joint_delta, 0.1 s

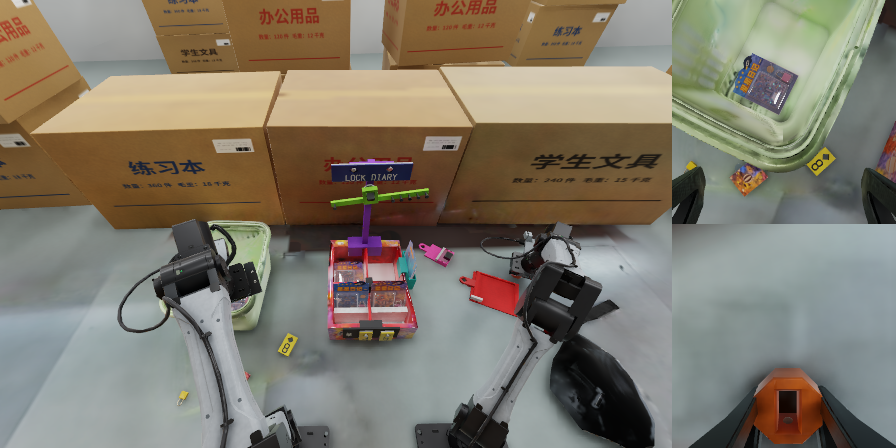R joints -38 140 117 -48 -7 -17, 442 -524 15, 32 -10 -94, -34 -94 -1, 35. L joints 25 73 87 -78 1 2, 247 313 273, 42 17 -89, 38 -92 0, 95. Camera -71 69 822, 68 1 -73, -1 -100 -2

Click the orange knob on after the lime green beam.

R505464530488511521489 L500500500500500500501
